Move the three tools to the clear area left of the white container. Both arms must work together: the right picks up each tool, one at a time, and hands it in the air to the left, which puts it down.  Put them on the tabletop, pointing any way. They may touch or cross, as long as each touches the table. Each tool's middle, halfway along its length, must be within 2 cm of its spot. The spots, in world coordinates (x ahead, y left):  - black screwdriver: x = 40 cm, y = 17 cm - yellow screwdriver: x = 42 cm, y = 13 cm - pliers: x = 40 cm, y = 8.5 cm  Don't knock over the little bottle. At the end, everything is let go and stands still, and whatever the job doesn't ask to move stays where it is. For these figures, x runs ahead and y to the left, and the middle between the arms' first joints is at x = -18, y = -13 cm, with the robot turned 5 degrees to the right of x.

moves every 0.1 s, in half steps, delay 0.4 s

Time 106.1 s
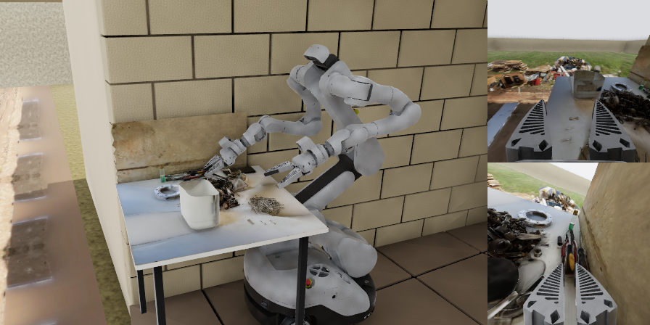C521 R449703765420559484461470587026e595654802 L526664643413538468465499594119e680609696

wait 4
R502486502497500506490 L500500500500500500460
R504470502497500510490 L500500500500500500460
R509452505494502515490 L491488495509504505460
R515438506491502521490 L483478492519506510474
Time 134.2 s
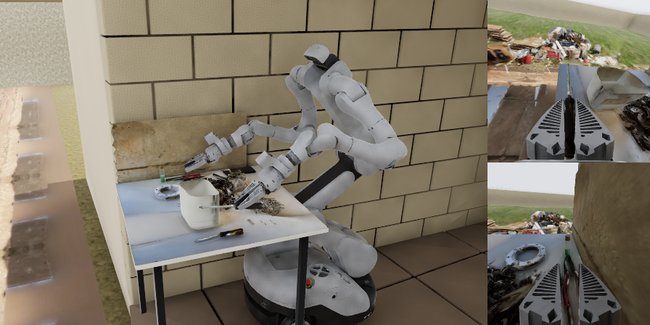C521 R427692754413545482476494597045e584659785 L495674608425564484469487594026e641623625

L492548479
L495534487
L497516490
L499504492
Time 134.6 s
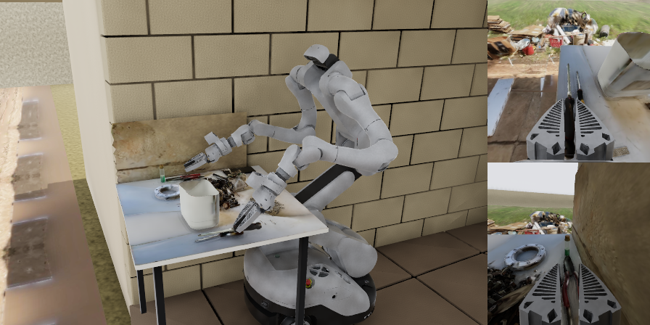C521 R427692754413545482476494597045e584659785 L494697606436575481468497595026e630623620

L499498492
L499498492
L499498492
L501500494
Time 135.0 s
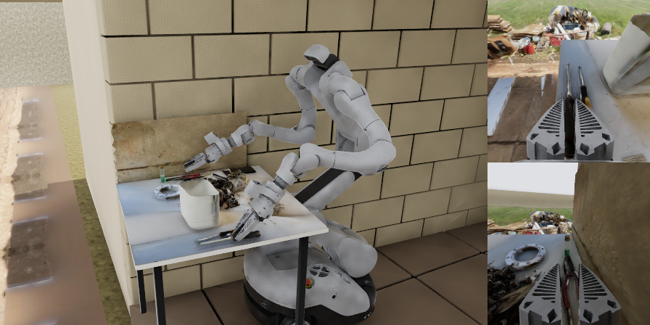C521 R427692755413545482476494597045e584659785 L493705605437575480468499595026e628624620

hold
hold
hold
R486508496500500498500 L500500500500500498514
R473516493501500494500 L500500500500500498510
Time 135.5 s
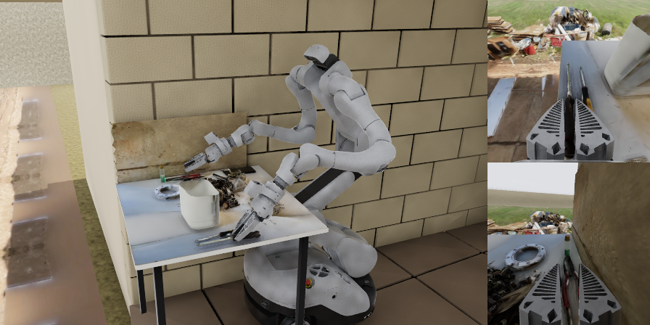C521 R427692755413545482476494597045e583659784 L493705604437575479467499595026e628624620

R461520489503500492500 L503480506502500500509
R455522487503500490500 L509462511
R457524489503500492500 L509434523503500508500
R463522490503500494500 L510414535504500517500
R475524491 L514412552505500523500
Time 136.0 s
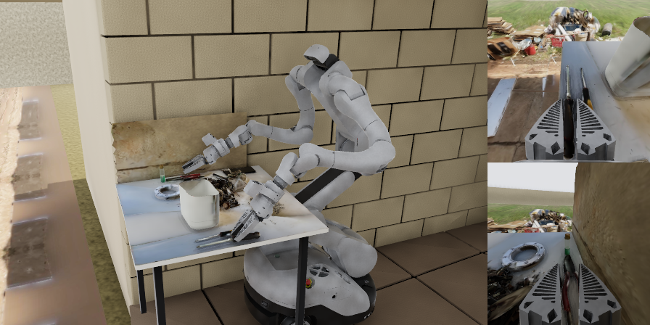C521 R424695754414548482476494597045e579660783 L492703603437575479467499594033e628624620

R481522494 L513412558507500527500
R489516495500498500500 L512434554509500523500
R493512495 L511452540506498517500
R496504498500500500460 L506476521503498508500
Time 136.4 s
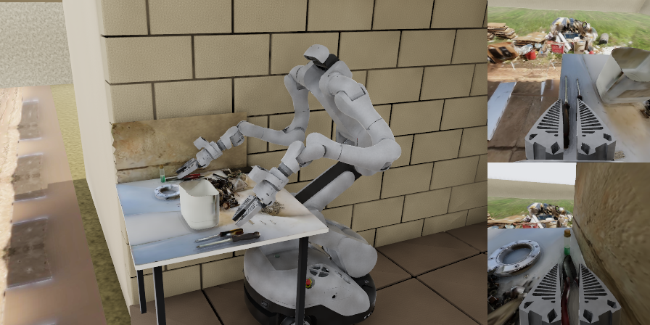C521 R417701752417554483477494597045e569661780 L493687606431569479466495594034e635623622

R498498498502500500460 L503494508
R498496500502500500465
R498498500500500500465
R500498498500500500465
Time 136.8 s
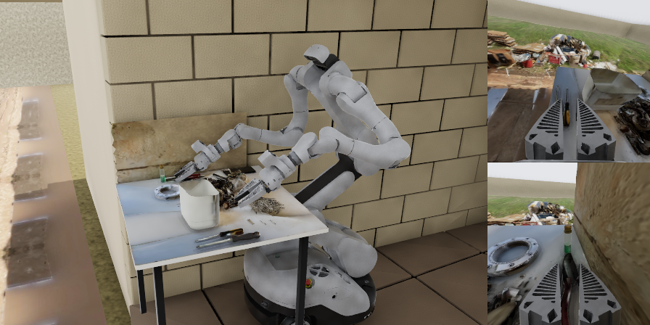C521 R415705751418554483476494597045e567661779 L495674615421559481467486594034e645624629

hold
hold
hold
hold
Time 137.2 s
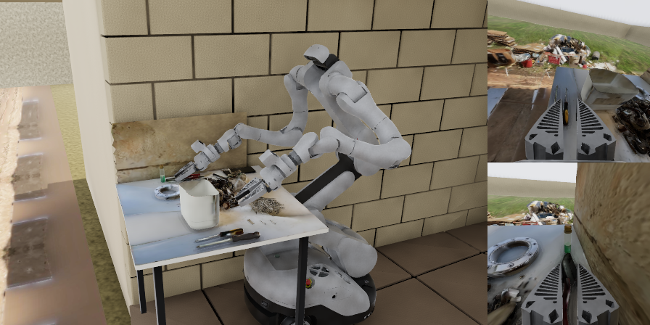C521 R415705751418555483476494597035e566661779 L495674616421558481467485593034e647625630

R504482500499500506490 L505486509507504505533
R508468501499500512490 L512474518515506510533
R518448500496500520490 L522468537526510515517
R524436501493500523490 L526460549534512518500
R537422494489498527490 L531462558540512519500
R546412487484498530490 L531464564544514521500
R558414473475492521490 L528468566544514523500
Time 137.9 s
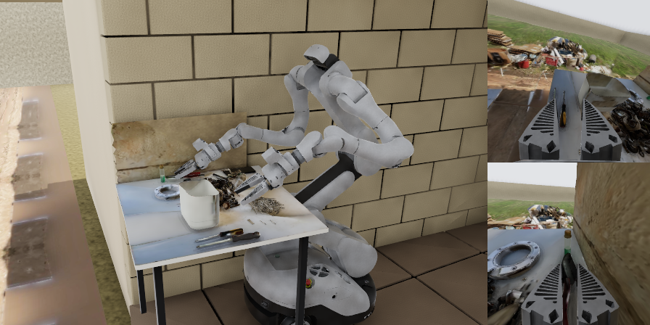C521 R415700751415550482476494597035e570660780 L496668617417554487471478593065e650624633

R567420466468488512490 L524470567544512523500
R566420468465488508490 L522474571544512523500
R567424466463486504490 L518478573544514523500
R562434457462486497490 L515484574542514523500
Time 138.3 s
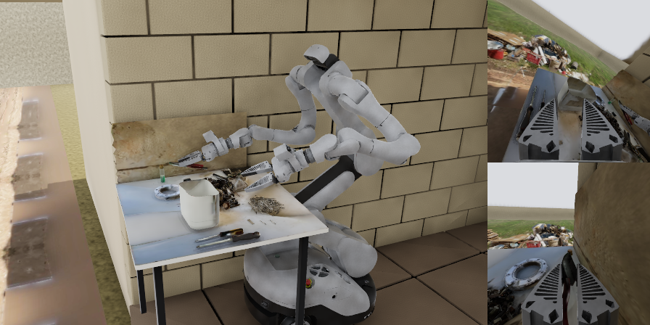C521 R422682749408530477475499597035e585658783 L501658629409541510487450586066e659623642

R556442450461486493490 L513486574540512523500
R551454442459486491490 L511492576540512523500
R548458439457488489490 L509496576540512523500
R546462435457486485490e515492492 L506500571538510521500
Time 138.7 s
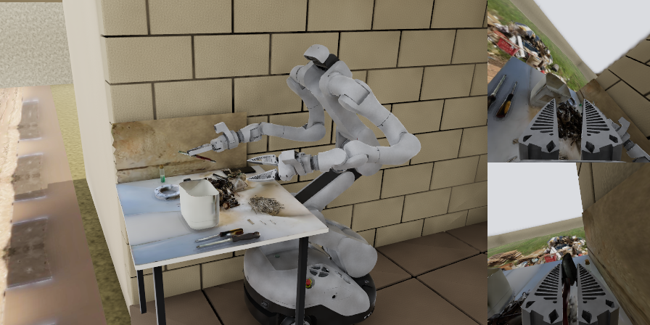C521 R435666740410518461465522591035e597655784 L505652645406519529506426567066e663626650

R545464429457486485490e510494499 L502500569534510520500
R543470429459486485490 L500502552526508515500
R541472426457486485490 L497502538521506513500
R539472424456486483490 L498502520511502507500
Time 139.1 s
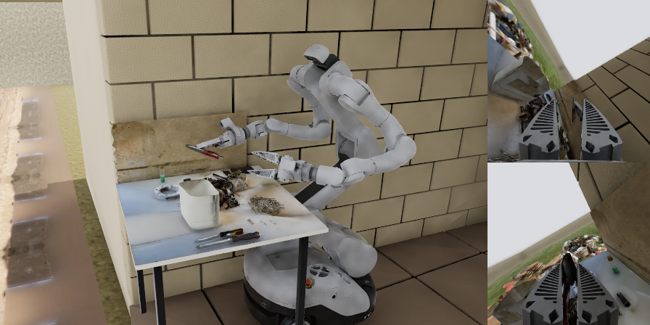C521 R446656727415510448460551576035e602652779 L508650662409493540525413542066e661632656

R539472424456486483490e504498500
R537472424456486483490e503502512
R535480430459486485490
R533476427457486485490
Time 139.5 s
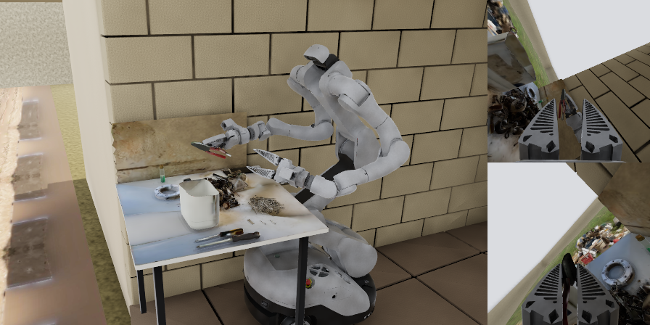C521 R454649712422502438460575552035e604650776 L508650673413477543536410525066e657638659

R531470427456488485490
R528474433459490485490e496504502
R525478441463490486490e490510517
R517492456475492491490
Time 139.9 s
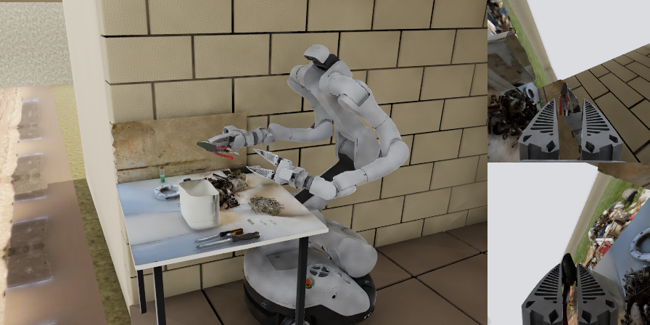C521 R462644695429490431467592521035e605649775 L508650673413476542536410524066e657638660

R514488463479494493490
R506490483486498496490e493506505
R500494496e494508513
R498498504
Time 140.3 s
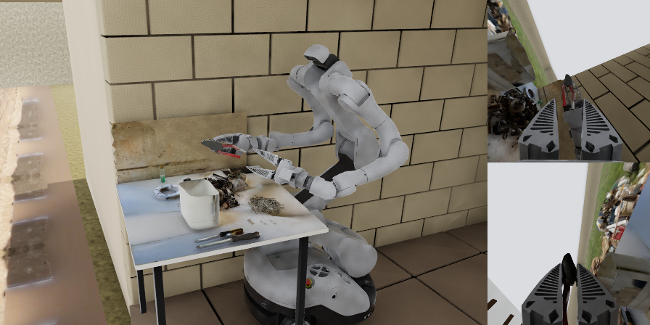C521 R469639681433478429476597493035e605649773 L508650673413476542537410524066e657638660

hold
hold
hold
L480494512
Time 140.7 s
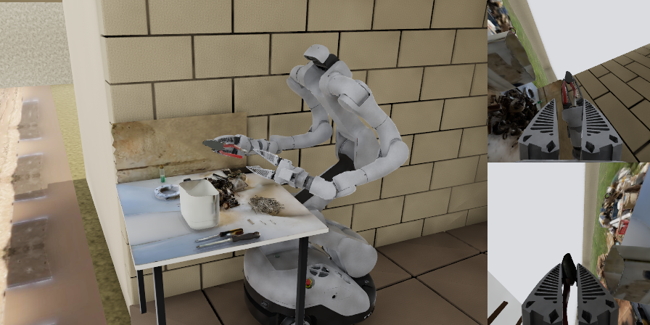C521 R470638678433475430479597485035e604650773 L508650673413476542537410524066e657639660

L461490524
L446482528500498500500
L440480529
L449478524
L460480515
L479488508502498502460
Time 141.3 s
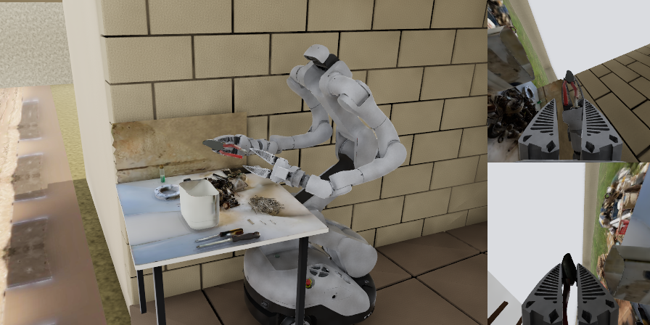C521 R470638678433475430479597485035e603650773 L504650675413476542536410524066e655640660

L494492501502498502460
L498500498500500500460
L498502498498500498460
L498502498498500498460
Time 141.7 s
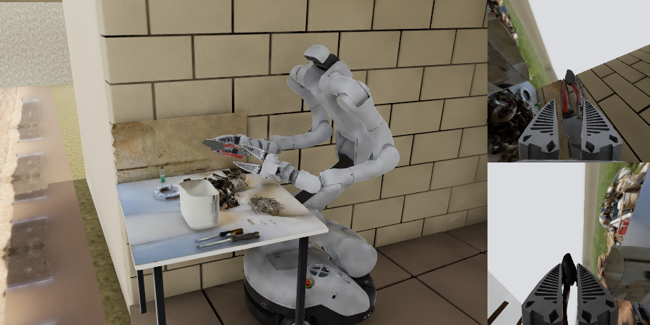C521 R470638678433474430479597485035e603650773 L494647681412476541536410524056e649645662

L498502498500500498460
L500502496
L500502496
hold
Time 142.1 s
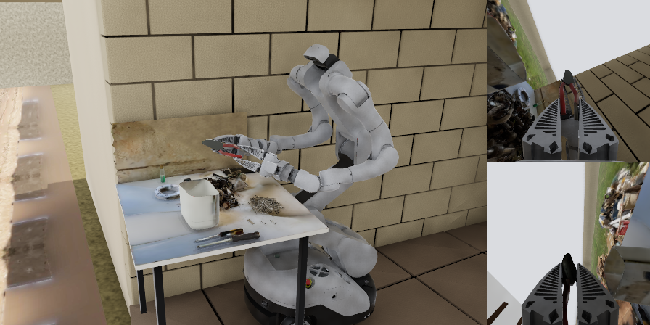C521 R469638678433474430479597485035e603650773 L493646681412475541537410523046e648646662

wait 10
R502500498500498500519
R502500498500498500519
R502500498500498500517
R498504500
R498504502
R498504502
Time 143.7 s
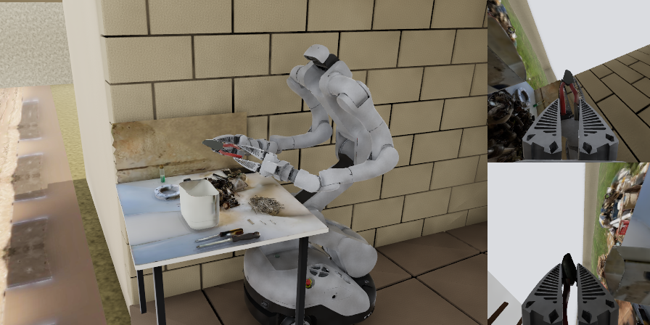C521 R469638678433474430479597485035e603650773 L493646681412475541536410523046e649646662

R498504502
R512510520504502500500
R526514537506502501500
R532520556518504504500 L508498481498498500490
R530520568529504508500e539484575 L517498460496498500490
R522518567537506510500e535484577 L521496442489494495490
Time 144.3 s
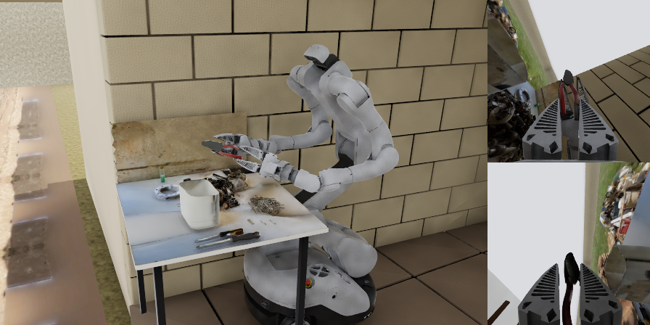C521 R470637678434474430479596484051e604650774 L493647681412476541536410524046e649646662

R515516564541508511500 L520496434483492492490
R507510561543508511500 L516494429473488487490
R503508559543506513500 L513496425468486484490
R502506547537504510500 L510494431464484482490
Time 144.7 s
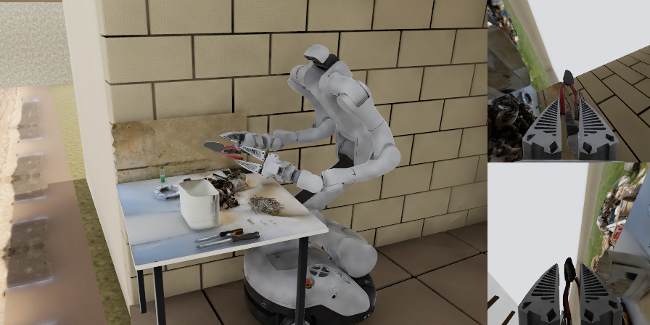C521 R475639690433481428474597499051e610647784 L495646674411478540534410527046e651644660

R502506536531504508500 L506496434462482479490
R502502518518502504500 L503498440460482481490
R503502504 L503502442458482481490
R502504502 L501516444456480479490
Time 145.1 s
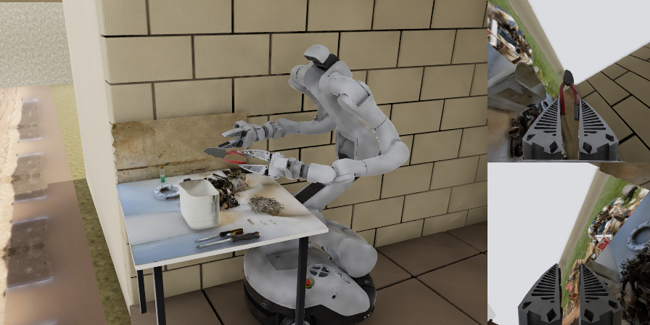C521 R476641702430496429466590528051e614645795 L498646657406495533521415548046e657637657

R500504502 L498524445456480477490
R500504502 L498536449458480479490
R500504502 L497546455458480479490
L496556463460480479490
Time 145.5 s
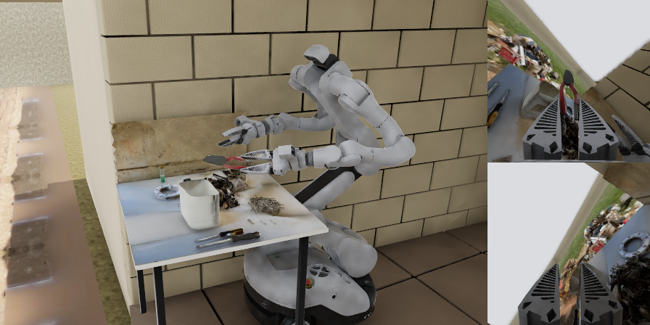C521 R476641705429501429464586538051e615644798 L498646645403514519503428569046e661632655

L494560469462480481490
L489568475464482482490
L485570474466482480490
L477576477472484479490e431552486
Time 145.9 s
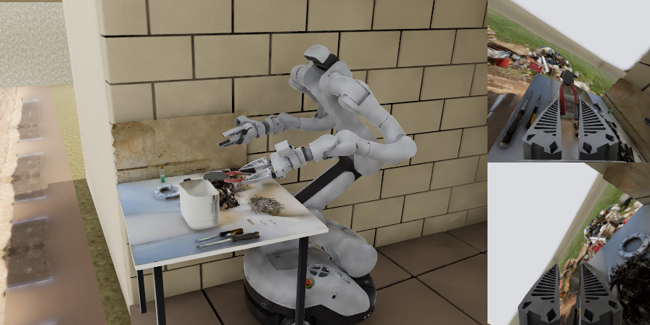C521 R476641705429502429465585538051e615644799 L498658634407536495478457588046e661631653

L470584480477484477490e414562492
L463586486486488478490
L459580487492490481490
L467570486495492487490
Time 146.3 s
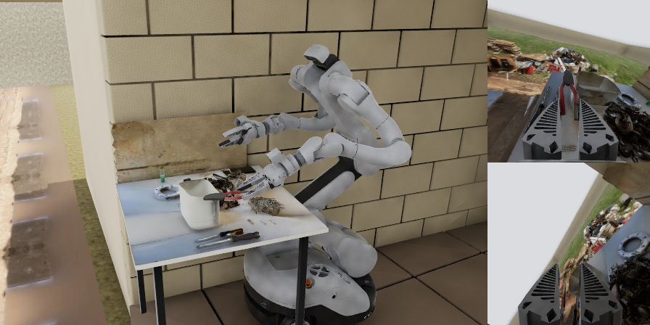C521 R476641706429502430465585538051e615644799 L497675630416547474462483591046e653637651

L475562489497496494490
L487546488
L491532493
L495512491
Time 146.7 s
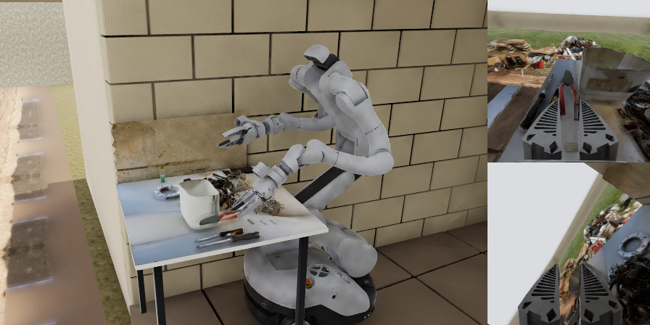C521 R476641706429502430465585538051e615644799 L491695630427558464455497589046e638647650

L497500492
L497494492
L497494494
L497494494
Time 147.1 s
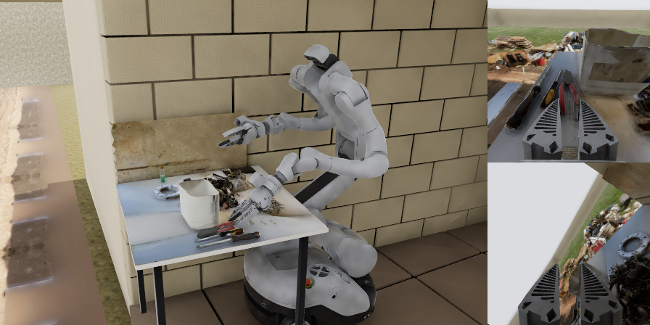C521 R476641706429502430465585538051e615644799 L489705630429560463454499589046e634649650

L497494492
L498496496
hold
hold
hold
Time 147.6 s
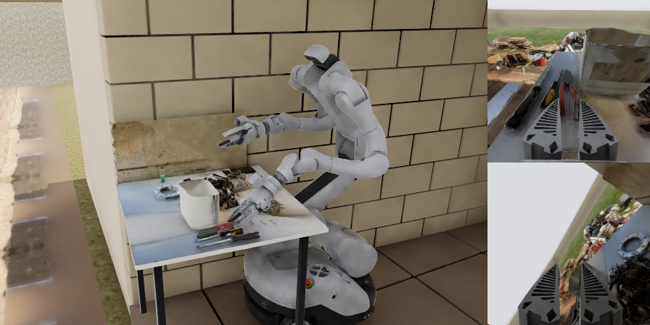C521 R476641706429502430465585538052e615644799 L489705629428559463453499588046e634649650

hold
L500500500500500500514
L500500500500500500510
L500500500500500500509
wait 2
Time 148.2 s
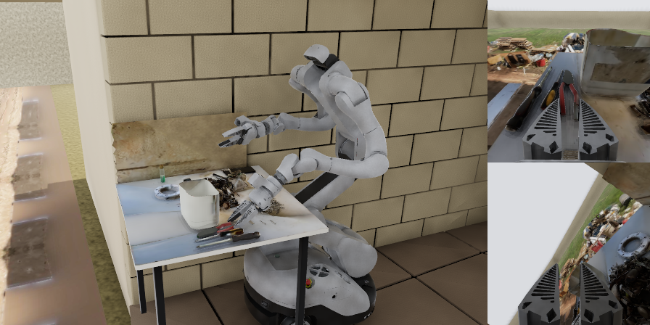C521 R476641706429502430465585538052e615644799 L489705629428559462453499588046e634649650

hold
hold
L504486502
L508470503
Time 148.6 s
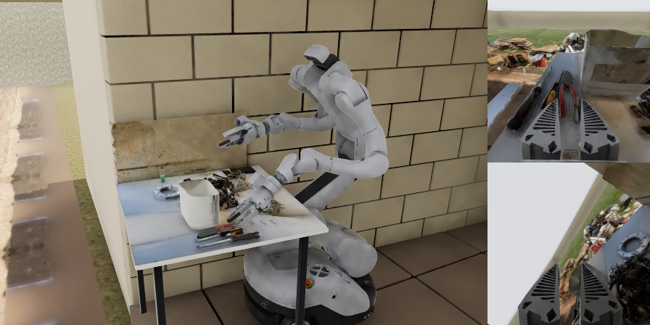C521 R476641706429502430465585538052e615644799 L489705628428559462453499588054e634649650

L524450505500500502500
L537438506500502502500
L559428509500504504500
L573420509497506506500
L579432513497506506500
L577440515497506506500
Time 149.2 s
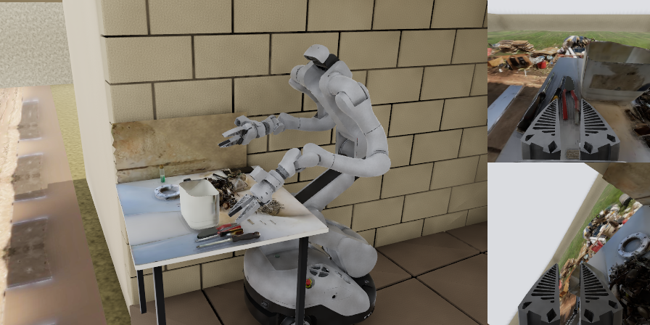C521 R476641706429502430465585538052e615644799 L490698628427557461453500588054e636648650

L565456514500506504500
L553468510500504502500
L530486506
L512500503
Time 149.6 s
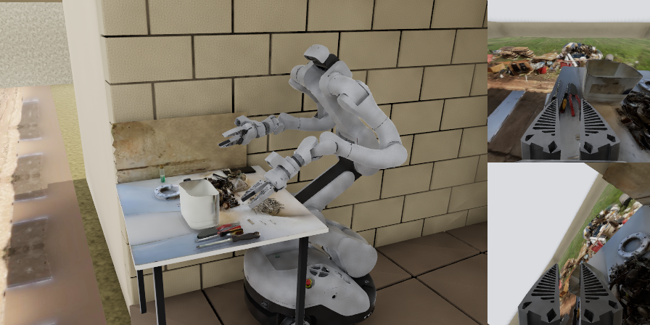C521 R476641706429502430465585538052e615644799 L504679627423552462455500589054e653637651

hold
hold
hold
hold
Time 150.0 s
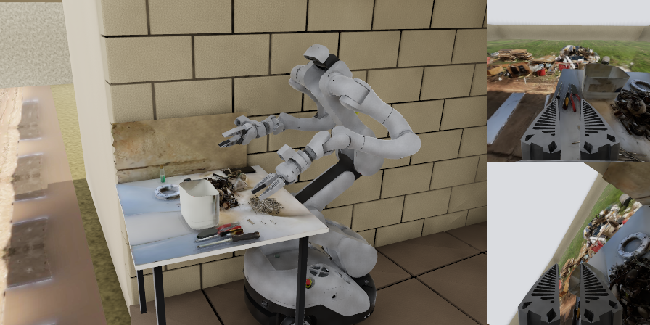C521 R476641706429502430465585538052e615644799 L512673629421550464458499591054e664628653

hold
hold
hold
hold
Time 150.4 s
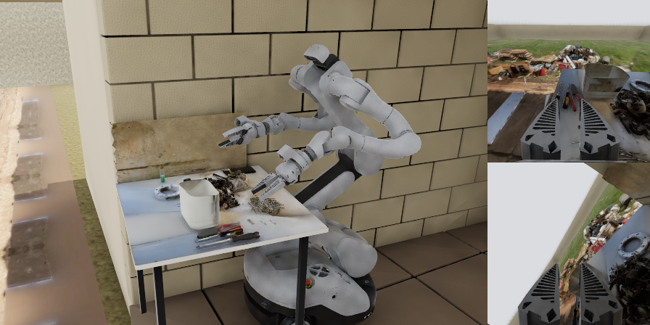C521 R476641706429502430465585538052e615644799 L512673629422550464458499591054e664627653

hold
hold
hold
hold
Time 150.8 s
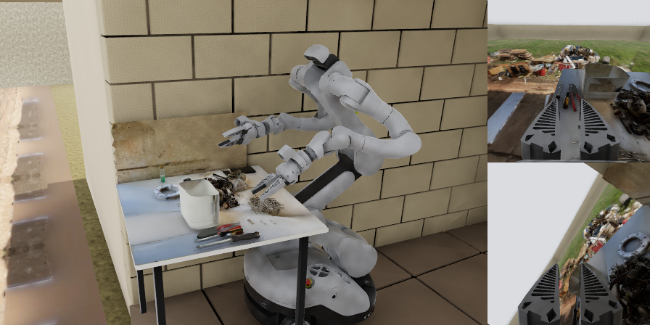C521 R476641706429502430465585538052e615644799 L512673629422550464457499590054e664627653

hold
hold
hold
hold
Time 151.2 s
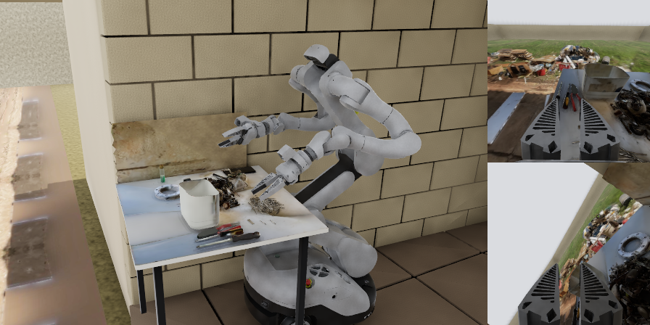C521 R476641706429502430465585538052e615644799 L512673629422550463457499590054e664627653

done
